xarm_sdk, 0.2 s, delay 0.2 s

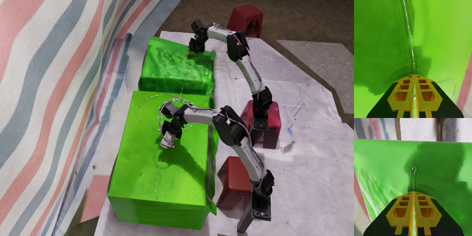R 430 -641 26, 39 -21 -90, -92 0 -40, 0. L 469 11 8, 39 6 -92, 92 -9 38, 0. Camera 283 762 1192, 10 -60 -80, -99 -17 0
right.set_servo_cartesian([429.8, -640.9, 25.6, -156.0, -11.4, -94.8])
right.set_gripper_position(3)
left.set_servo_cartesian([469.1, 11.3, 7.7, 157.4, -5.0, 86.6])
left.set_gripper_position(4)

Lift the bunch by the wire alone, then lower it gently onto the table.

right.set_servo_cartesian([424.9, -647.7, 24.7, -156.1, -11.8, -95.2])
right.set_gripper_position(0)
left.set_servo_cartesian([468.9, 14.2, 5.2, 157.3, -6.1, 86.5])
left.set_gripper_position(0)
